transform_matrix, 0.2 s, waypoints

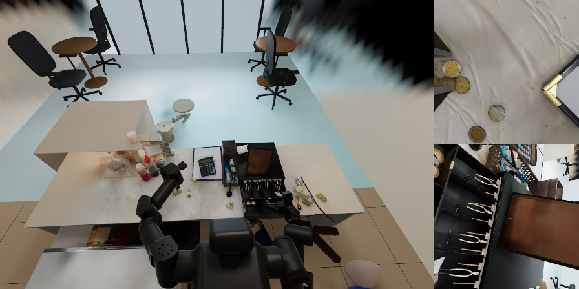R 366 -321 162, 81 23 -55, 28 -96 1, 107. L 517 320 53, -7 -7 -99, -69 -71 10, 33. Camera -89 47 1243, 64 -2 -77, -4 -100 0
right matrix: 0.522 0.281 0.805 0.366 0.161 -0.960 0.231 -0.321 0.837 0.009 -0.546 0.162; gripper: 0.107
left matrix: 0.718 -0.693 -0.072 0.517 -0.696 -0.714 -0.070 0.320 -0.003 0.100 -0.995 0.053; gripper: 0.033

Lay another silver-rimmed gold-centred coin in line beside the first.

left matrix: 0.718 -0.692 -0.072 0.517 -0.696 -0.714 -0.069 0.320 -0.004 0.100 -0.995 0.030; gripper: 0.032
